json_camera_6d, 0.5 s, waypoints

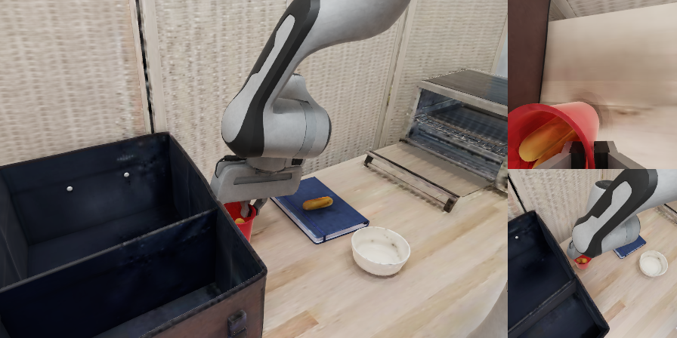R -7 86 800, -22 90 37, 80 -5 60, 6. Camera 556, 2 -87 -50
{"arm": {"position": [-0.007, 0.086, 0.800], "rotation": [-0.561, -0.425, 0.711, 0.799, -0.054, 0.598], "gripper": 0.006}}

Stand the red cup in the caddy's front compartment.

{"arm": {"position": [-0.022, -0.070, 0.667], "rotation": [-0.561, -0.422, 0.712, 0.800, -0.054, 0.598], "gripper": 0.000}}
